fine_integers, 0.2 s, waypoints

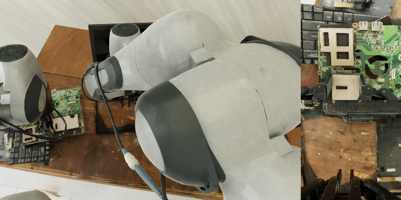R 487 65 67, 0 0 -100, 20 -98 0, 20. L 357 297 78, 0 1 -100, 93 36 1, 53. Camera 4 -22 845, 55 0 -83, 11 -99 8
48732,6482,6695,31254,3093,-39,1969,35707,29694,7762,-17781,-25870,-188,5283

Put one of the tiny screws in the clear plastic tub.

49835,7818,5375,31244,2928,-137,1939,35709,29712,7761,-17734,-25920,-208,1346
